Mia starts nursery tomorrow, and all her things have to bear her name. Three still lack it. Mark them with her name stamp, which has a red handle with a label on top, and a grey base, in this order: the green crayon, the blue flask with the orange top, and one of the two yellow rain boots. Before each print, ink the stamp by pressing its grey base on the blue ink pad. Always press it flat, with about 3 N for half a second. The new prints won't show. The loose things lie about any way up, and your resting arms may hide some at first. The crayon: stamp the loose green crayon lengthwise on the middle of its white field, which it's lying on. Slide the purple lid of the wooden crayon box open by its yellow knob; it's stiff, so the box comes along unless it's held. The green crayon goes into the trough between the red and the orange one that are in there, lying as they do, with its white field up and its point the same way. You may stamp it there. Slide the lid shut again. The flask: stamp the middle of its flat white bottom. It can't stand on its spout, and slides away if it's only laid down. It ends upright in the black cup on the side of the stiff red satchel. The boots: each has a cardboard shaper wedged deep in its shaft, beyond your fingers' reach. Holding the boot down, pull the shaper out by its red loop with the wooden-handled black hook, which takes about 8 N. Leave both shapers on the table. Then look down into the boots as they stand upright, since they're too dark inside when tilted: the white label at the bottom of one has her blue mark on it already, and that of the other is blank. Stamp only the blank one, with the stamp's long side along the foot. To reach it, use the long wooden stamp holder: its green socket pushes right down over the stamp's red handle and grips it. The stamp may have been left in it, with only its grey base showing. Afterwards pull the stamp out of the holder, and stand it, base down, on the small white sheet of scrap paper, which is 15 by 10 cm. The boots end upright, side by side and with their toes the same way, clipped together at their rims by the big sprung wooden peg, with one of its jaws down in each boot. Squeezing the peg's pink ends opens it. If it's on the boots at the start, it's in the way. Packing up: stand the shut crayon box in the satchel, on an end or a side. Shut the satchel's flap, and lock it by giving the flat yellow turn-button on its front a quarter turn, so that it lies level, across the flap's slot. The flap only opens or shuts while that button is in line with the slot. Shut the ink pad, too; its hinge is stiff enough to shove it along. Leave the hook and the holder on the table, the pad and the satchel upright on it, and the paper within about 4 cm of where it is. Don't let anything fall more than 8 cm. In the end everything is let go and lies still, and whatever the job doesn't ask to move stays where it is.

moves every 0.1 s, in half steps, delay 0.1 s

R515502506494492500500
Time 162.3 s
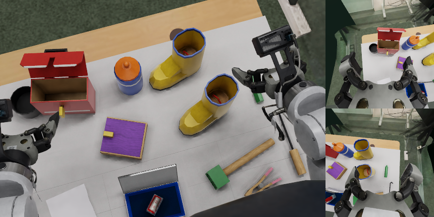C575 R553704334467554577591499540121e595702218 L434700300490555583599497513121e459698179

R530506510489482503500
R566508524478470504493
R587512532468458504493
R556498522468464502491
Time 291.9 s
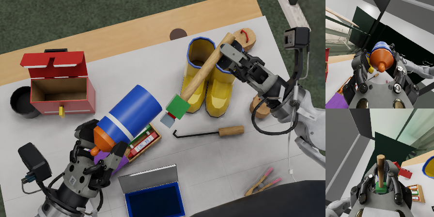C575 R531686335426477564499594533018e629683235 L480681287552470580557442442070e403662182

R523488567466514520490 Le504508493
R486488515480510513490
R465494478490502508490
R469500471
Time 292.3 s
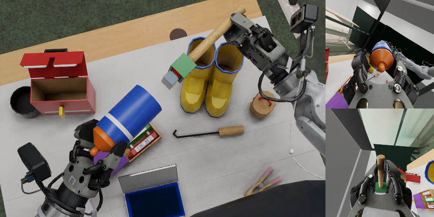C575 R534684345435484574490599512018e625686237 L480681287552471580557442442070e403662181

R479504478
R485504486
R494502492
R497502495
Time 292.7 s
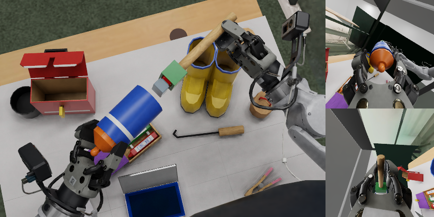C575 R530684342435484574489599512018e624687236 L480681287552470580557442442070e403662181

R499504498
R500504500
hold
hold
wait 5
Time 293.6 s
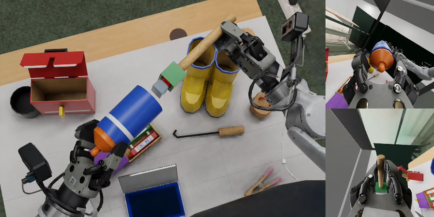C575 R530684341435484574489599511018e624687236 L480681287552470580557442442070e403662181

hold
R495500496
R490498491
R490498493
R490498491
R490500491
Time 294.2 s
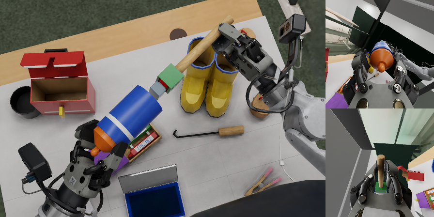C575 R529684340435484574489599511018e624688235 L480681287552470580557442442070e403662181

R492498492
R494498492
R494498492
R494500492
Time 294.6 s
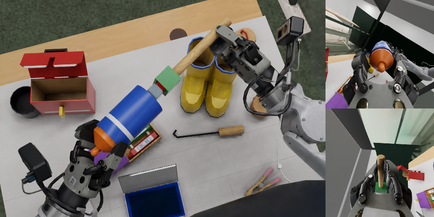C575 R527684339435484574489599512018e624688235 L480681287552470580557442442070e403662181

R493500494
R495498496
R497498497
R497498497
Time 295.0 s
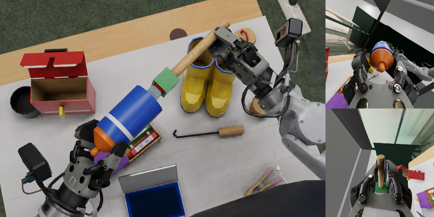C575 R527685338435484574489599511018e623688235 L480681287552470580557442442070e403662181

R497498497
R497498497
R497498497
R497498497
R497498497
R497498497
hold
hold
R499500498
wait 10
R500500500
hold
hold
hold
hold
hold
hold
hold
hold
R505500504 L482510499498502508490
R510500509 L461518498494502515490
R534500534 L415536499487502532490
R556500559 L383546497484504543490
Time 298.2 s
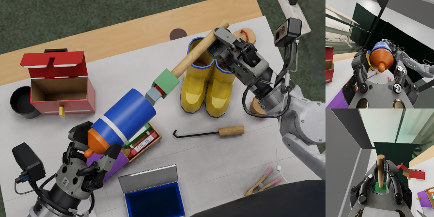C575 R527684339434484573488599511018e624688235 L475684286555477580560445442070e401657179

R546502515525492484490 L361552499484502552490
R522504456548480470490 L363550499482504551490
R493516411553476465490 L366550511479506552490
R475516394552478469490 L366550521479506554490
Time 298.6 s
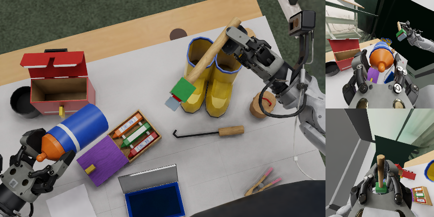C575 R532683336425477562499594533018e628684236 L451695285562508578574460445070e396642176

R455510384549480480490e504506464 L370546537476510558490
R447504384544480489490e488520461 L373546548473514561490
R445502385541482493490 L377538561472514563490
R443498385543482493490 L382538565471514560490
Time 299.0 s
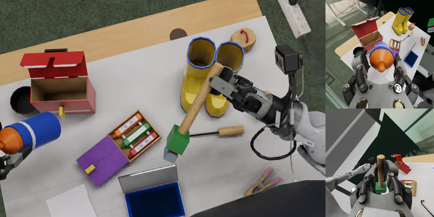C575 R521684309412470536503573568018e629685229 L423710292555555563581484443070e396642183

R441500384543482493490 L408534586475510560490e516558600
R441498384543482495490 L429534607479508561490e527558621
R443506385544480491490 L489526615492504545490
R443516385547478488490 L526524615501498534490
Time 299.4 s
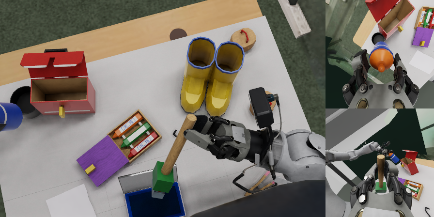C575 R509684288407468515497550587018e626688224 L409718307532581549579506439070e399650198

R450544395552478483490 L540534567502498517490
R454566404553476479490 L533538524
R464574428545480479490e494502528 L510532501
R472564444538484482490e507494543 L507524498
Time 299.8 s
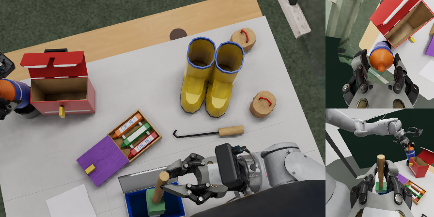C575 R497695264403482487484512598018e621691223 L415725318523584550578515439070e404656210

R485550463529488485490 L502510501
R493532479517492492490 L498504499
R497516495507498496490
R499506502e508494517
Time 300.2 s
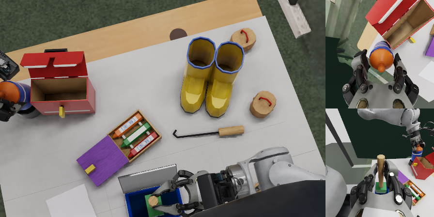C575 R495701258403492478478499598018e622691227 L416726318523584550578515439070e404657210

R501500504e508492517
R503502503
R503502505
R503502505
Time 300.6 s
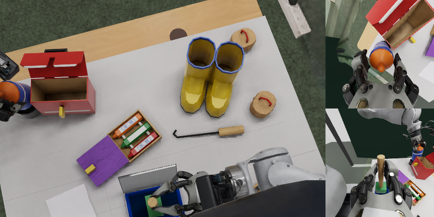C575 R494702258403492478478499598018e623690229 L416726318523584550578515439070e404657210

R503502505
R503502505
R503502505
R503502505
R503502505
R501502504
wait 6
L506506502
L510510503
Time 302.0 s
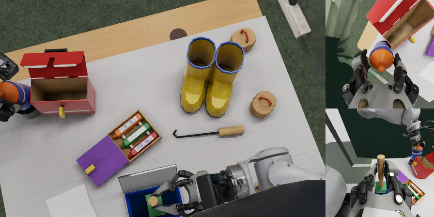C575 R495702258403492479479499598018e623690229 L415726318523584550578515440070e405657210

L510514501
L506512502
L502512499
L504512499
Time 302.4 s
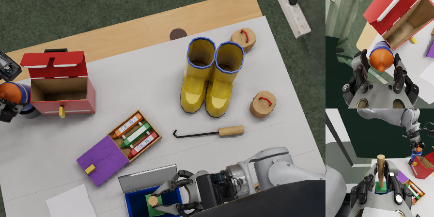C575 R495702258403492479479499598018e623690229 L416729318522584550579515440070e405657210

L504512495496500501490
L504510493
L502510499491502502490
L503514505485502500490
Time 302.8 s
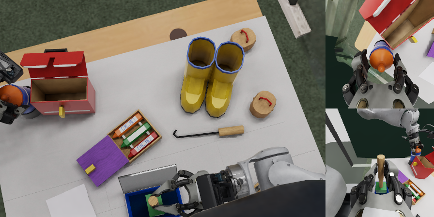C575 R495702258403492479479499598018e623690229 L416731317522585548579513440070e406658211

L502510507490500499490
L501504513490500499490
L502502517484500500490
L504500522482500499490
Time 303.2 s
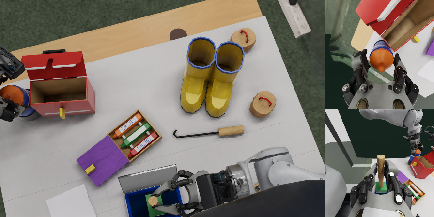C575 R495702258403492479479499598018e623690229 L416733319523590538579506439070e409658218

L504498516490500499490
L502498515492500500490
L503500513489502501490
L505498518487502501490
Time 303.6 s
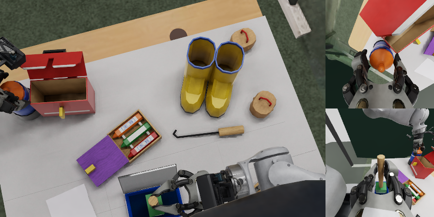C575 R495702258403492479479499598018e623690229 L416734321523592531579501438070e413657226

L504498516490500499490
L503500511
L503504505
L503502503
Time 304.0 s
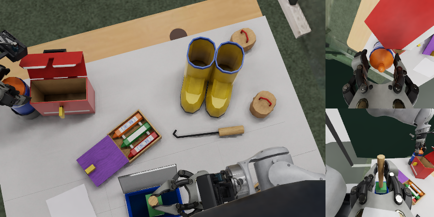C575 R495702258403492479479499598018e623690229 L416734323523594526579498439070e418655232

Le497490503
Le497490503
hold
L500498500500502500514
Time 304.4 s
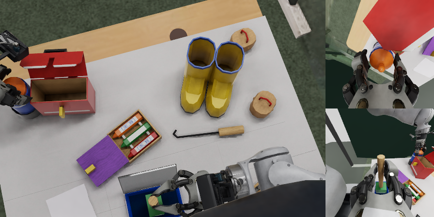C575 R495702258403492479479499598018e623690229 L416734323523594526579498438070e418655233

L500498500500502500513
L499498502500500500511
hold
hold
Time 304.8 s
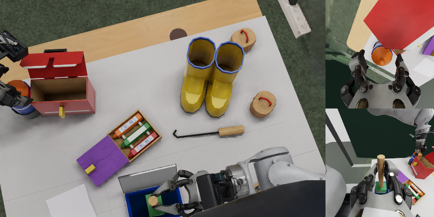C575 R495702258403492479479499598018e623690229 L416734323523594526579497438081e418654233

hold
hold
hold
hold
hold
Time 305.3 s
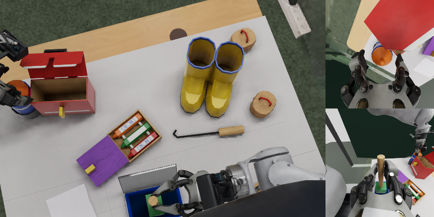C575 R495702258403492479479499598018e622690229 L416734323523594526579498438081e417654232

hold
R499512504 L497486495
R496526505498500499490 L494470490
R498530501 L483438485
R499524498e502494521 L479414480
R499512498e507490527 L522422473509504498500
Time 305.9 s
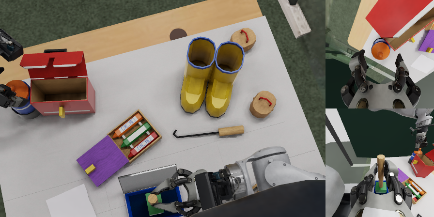C575 R494706259402492480480500598018e621690230 L414724319523594525579497438081e412652227

R501506496 L569444467514508494500
L611474458515512490506
L619488460518510488506
L629500469516512488500
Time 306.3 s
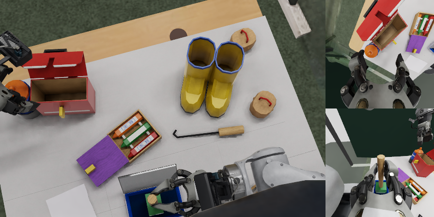C575 R494707259402493479479500598018e622689233 L429716315529590533576499435084e405652217

Re507490519 L629506477516512488500
Re509490521 L629508490514512485505
L628512496513512485505
L630516503513512483506e533550509
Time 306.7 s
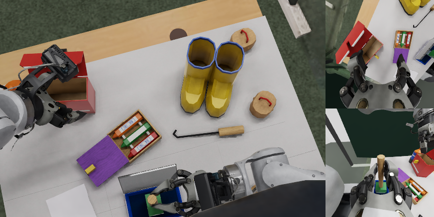C575 R494707259403493479479500598018e623688235 L457717312541581541571500429091e407658213

L634518504513512483500e540556513
L634514512513510483500
L633508522513508483500
Re505494514 L627506535511506484500
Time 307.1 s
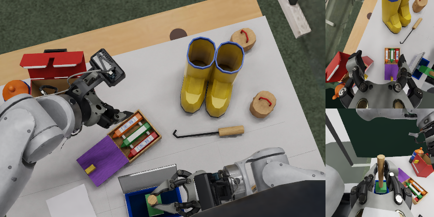C575 R494707259403493479479500598018e623688235 L480719315552573545566499425094e414666216

Re505492514 L623506544510504486500
L617502557510500486500e582540550
L615498563511500484500e590534550
L599498554508498486506
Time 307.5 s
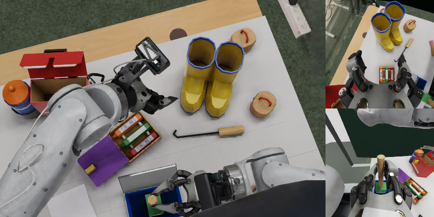C575 R494707259403492479479500598018e624687237 L505719325560564549565498424094e427673226

L583498546505498489506
L555498532504500493500
L533498522
L512502510
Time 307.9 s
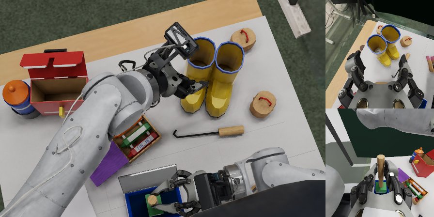C575 R494707259403492479479500598018e624687237 L520719333564557552565496424099e439675232

L505500504
hold
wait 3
R502506501
R504512501
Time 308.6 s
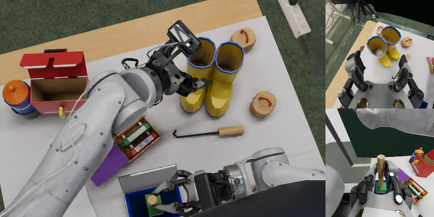C575 R494707259403492479479500598018e624687237 L520719334564557552565496424099e440675233

R504514501500500500490
R502514501
R501514498
R501514498
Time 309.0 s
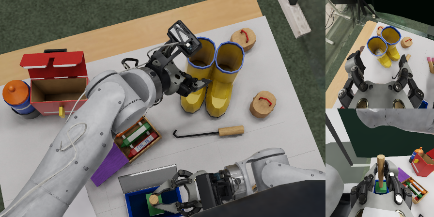C575 R495709259403492479479499598018e624687237 L521719334564557552565497424099e440675233

R500510500
R498510499
R498510499
R501506498e499498510
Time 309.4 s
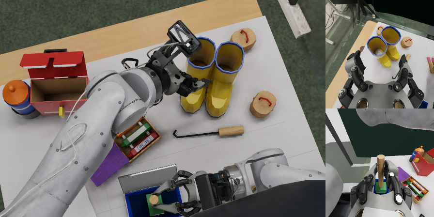C575 R495711259403491479479499598018e623688237 L521719334564557552565497424099e440675233

R501506498e502496509
R502506501
R500506500
R500506500
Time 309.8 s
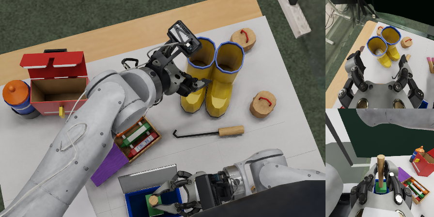C575 R495711259403491479479499598018e623687238 L521719334564557552565497424099e440675233

R502506501
R502506501
R500506500
R500506500
R502506501
R502506501
R500506500
R500506500
R502506501
R502506501
R500506500
R500506500
R502506501
R502506501
R500506500
R500506500
R500506500
R500506500
R502506501
R502506501
R502504501
R502504501
R502504501
R500504500
R500506500
R502506501
R502506501
R500504500
R501504498
R501506498
R500506500
R502504501
R502504499
R502506499
R500506500
R500504500
R500504500
R502506499
R502506499
R501504498
R500504500
R502504501
R502504499
R501506498
R501504498
R500504500
R500504500
R501504498
R501506498
R501504498
R500504500
R500504500
R501504498
R502506499
R500504500
R500498500
R500490500
R503452503
R506416510
R518392540494498498490
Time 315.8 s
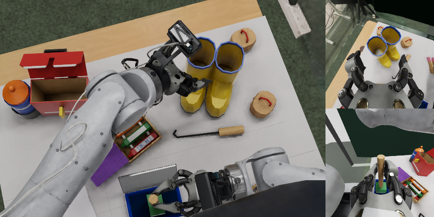C575 R495706260402493479479501598018e625686239 L521719334564557552565497424099e440675233

R528392570487496494490
R536388589488498492490
R536390589488498490490
R536390587490498491490
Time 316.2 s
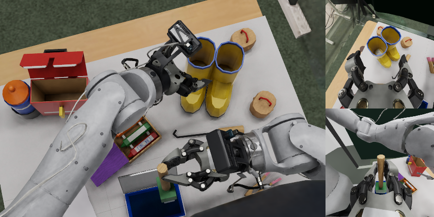C575 R500686273403495478478514596018e630677246 L521719334564557552565497424099e440675233

R536392587490498491490
R547402592496508493490
R559414601504518495490
R577444604513532497490
